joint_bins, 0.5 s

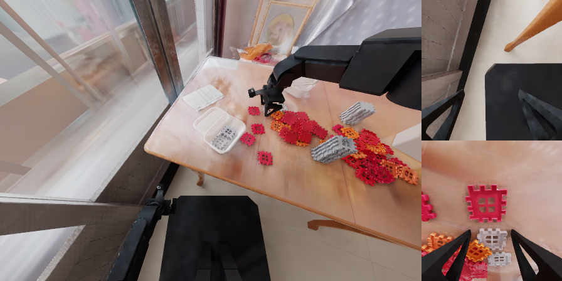R joints -82 32 104 -59 -61 58 53, 635 -236 12, 0 -1 -100, 100 0 -1, 74. L joints -30 -8 3 88 8 -3 -41, 251 265 -295, 30 0 -95, -1 -100 0, 99. Torso joints 120. Base. Camera 219 24 422, 50 0 -86, 0 -100 0

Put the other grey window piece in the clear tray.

128 127 128 129 130 128 127 185 128 128 128 128 128 128 128 253 128 128 128 128
